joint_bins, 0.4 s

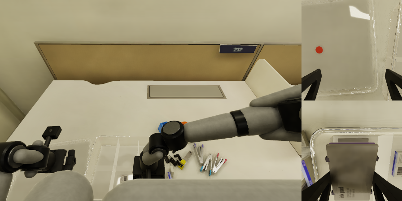R joints -50 21 -94 -105 -39 -4 -70, 248 67 70, -18 0 -98, 1 100 -1, 55. L joints 46 43 57 -146 65 86 3, 287 383 118, 35 4 -94, 7 -100 -1, 89. Torso joints 681. Base. Camera 65 60 653, 71 0 -70, 0 -100 0

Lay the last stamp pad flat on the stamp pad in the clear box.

134 123 119 134 110 139 134 128 128 128 128 128 128 128 128 253 128 128 128 128
